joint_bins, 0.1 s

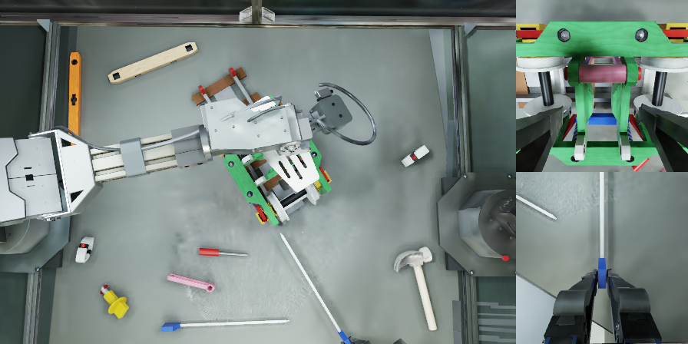R joints 47 12 21 -18 61 -64, -224 -175 57, 21 16 -97, 52 -85 -3, 9. L joints 14 35 -33 0 88 -20, 112 -32 132, 1 0 -100, -85 -53 -1, 66. Camera -4 0 845, 13 -1 -99, 1 -100 1

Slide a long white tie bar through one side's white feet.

127 128 128 128 128 127 0 128 128 127 128 128 128 255
